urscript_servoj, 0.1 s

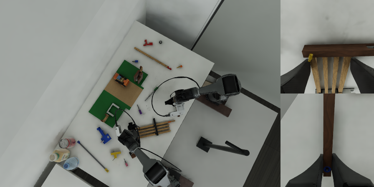R joints 39 93 -46 3 48 -96, 192 -139 36, -2 0 -100, 75 66 -1, 12. L joints -17 113 -70 -17 59 -51, 304 152 21, -17 -18 -97, 67 -74 1, 65. Camera 291 131 1440, 8 -14 -99, -86 -50 0
servoj([0.6804, 1.6171, -0.7993, 0.0539, 0.8434, -1.6781]) # right
rq_move(222) # right
servoj([-0.3013, 1.9648, -1.2276, -0.2896, 1.0368, -0.8821]) # left
rq_move(67) # left

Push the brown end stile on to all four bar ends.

servoj([0.7961, 1.6227, -0.8182, 0.0418, 0.8494, -1.5504]) # right
rq_move(255) # right
rq_move(183) # left
